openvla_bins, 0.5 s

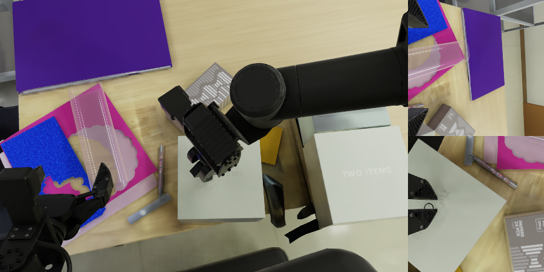R 21 72 758, 1 32 95, 80 -57 19, 14. L -237 50 651, -2 -57 82, 100 -5 -1, 108. Camera 880, 0 -33 -94

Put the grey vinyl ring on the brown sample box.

125 92 122 137 127 144 21 128 128 128 128 128 128 255
